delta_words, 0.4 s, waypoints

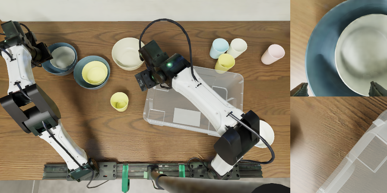R 33 719 329, -17 93 33, 88 0 47, 92. L -436 774 442, -10 92 39, 89 -10 45, 52. Camera 904, 1 95 32, 100 -1 0

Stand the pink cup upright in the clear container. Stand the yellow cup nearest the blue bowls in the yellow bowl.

R right 158 up 15 away 64 tipaway 6 cw 17 tipleft 2 open 1 L right 75 up 47 near 78 tipnear 1 cw 12 tipleft 1 open 41
